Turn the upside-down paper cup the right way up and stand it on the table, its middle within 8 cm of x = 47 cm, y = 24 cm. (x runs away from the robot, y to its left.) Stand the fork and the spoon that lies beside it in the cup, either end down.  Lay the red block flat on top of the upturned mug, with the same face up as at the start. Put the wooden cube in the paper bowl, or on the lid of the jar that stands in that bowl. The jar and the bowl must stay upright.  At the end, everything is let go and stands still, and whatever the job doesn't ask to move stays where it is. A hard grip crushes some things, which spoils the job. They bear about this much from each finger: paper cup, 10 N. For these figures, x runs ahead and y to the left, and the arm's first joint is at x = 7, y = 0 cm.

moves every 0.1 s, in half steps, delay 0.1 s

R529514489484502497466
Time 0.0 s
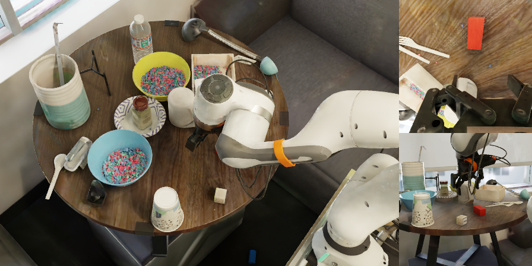C558 R509804443494596528440519423087e618710376

R559528479469506494466
R590540469451508490469
R607542460443508491479
R578526466458504496489
R544510472476500500500
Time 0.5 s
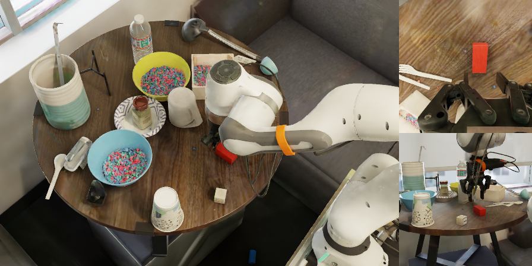C558 R523812441501600505435504424054e619710377

R517498477488498501500
R507494477493496501500
R502492481495496502500
R503492484495498502500
R505494489
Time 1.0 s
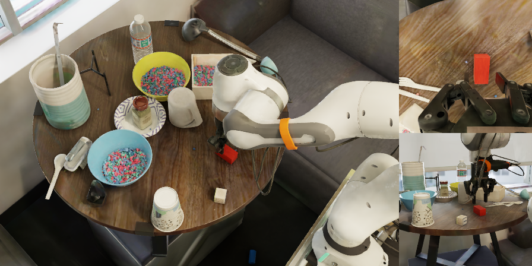C558 R524812438501600500436501423054e621710378

R504496495
hold
hold
hold
hold
